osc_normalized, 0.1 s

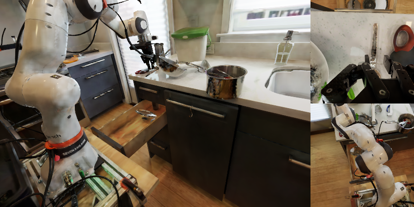R 677 172 46, 0 -10 -100, -1 99 -10, 31. Camera -87 -569 366, 62 61 -50, 64 -76 -13

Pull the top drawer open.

[-0.080, 0.015, -0.003, -0.078, -0.012, 0.080, 0.26]
